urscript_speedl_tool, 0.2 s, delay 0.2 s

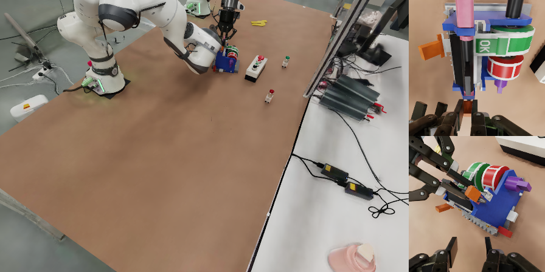R 75 724 1129, 35 68 64, 36 53 -77, 42. L 147 691 1159, -6 89 -44, 98 -2 -18, 15. Camera 863, 5 80 60, 100 -6 0

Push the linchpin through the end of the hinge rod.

speedl(in_tool([0.000, 0.000, 0.000, 0.00, 0.00, 0.00]), a=5) # right
rq_move(132) # right
speedl(in_tool([0.003, 0.000, 0.002, 0.00, 0.00, 0.00]), a=5) # left
rq_move(255) # left
